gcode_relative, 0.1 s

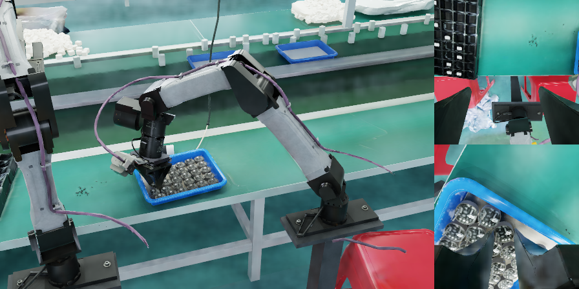R 248 76 24, -19 26 -95, 78 63 1, 25. L 271 353 317, 47 1 -88, -1 -100 -2, 87. Camera -758 199 808, 80 -23 -55, -29 -96 -1

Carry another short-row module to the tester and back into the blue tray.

T1 G91 G1 X0.7 Y1.0 Z7.6 A0.9 B-0.6 C-0.1 S11.7
